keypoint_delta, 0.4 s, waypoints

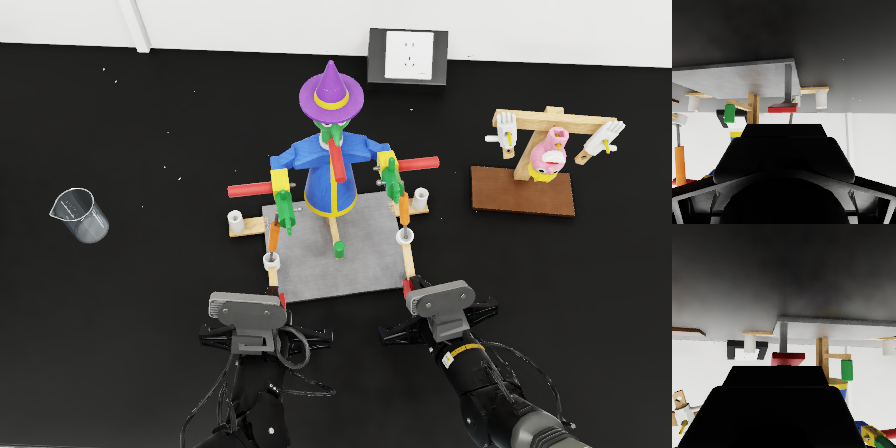R 125 760 323, -24 42 87, -96 2 -27, 0. L -76 722 290, 2 42 91, -100 0 2, 0. Camera 824, 1 87 49, 100 -1 0

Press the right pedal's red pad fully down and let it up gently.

R501493500499503498499503497
